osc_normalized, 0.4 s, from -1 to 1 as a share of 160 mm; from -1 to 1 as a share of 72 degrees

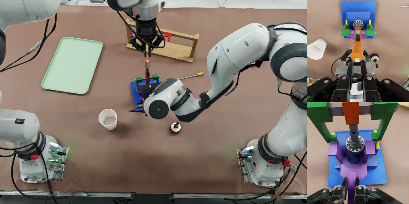R 224 14 95, 49 11 -86, 20 -98 -1, 14. L 317 25 365, -20 -3 -98, 21 -98 -1, 13. Camera -262 6 1100, 44 -1 -90, 1 -100 2

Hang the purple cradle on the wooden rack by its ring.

[-0.211, -0.072, 0.177, -0.011, 0.001, 0.010, 0.99, 0.000, 0.000, 0.000, 0.000, 0.000, 0.000, 0.70]
